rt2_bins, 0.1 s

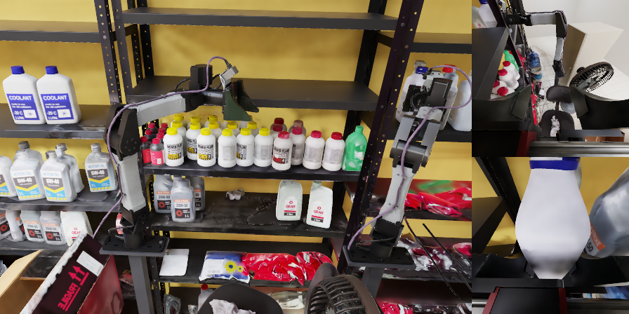R 444 -601 588, 100 -9 -2, -9 -100 -1, 59. L 210 31 614, -27 -96 -2, -96 27 2, 87. Camera -806 45 986, 88 3 -47, 4 -100 2

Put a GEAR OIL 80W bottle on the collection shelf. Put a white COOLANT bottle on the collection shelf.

0 128 128 124 130 130 128 199 128 128 128 128 128 128 0
